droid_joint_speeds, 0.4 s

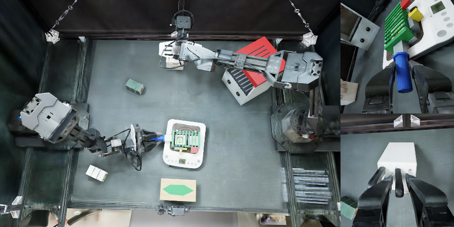R joints -20 27 -15 -32 62 84, 271 14 145, 55 11 -83, 2 -99 -12, 19. L joints -30 24 58 -46 -69 55, -52 76 49, 23 -93 -28, -69 4 -72, 20. Camera -250 27 990, 30 1 -95, 2 -100 0

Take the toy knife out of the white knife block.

[0.00, 0.00, 0.00, 0.00, -0.01, 0.00, 1.00, 0.00, 0.00, 0.00, 0.00, 0.00, 0.00, 1.00]
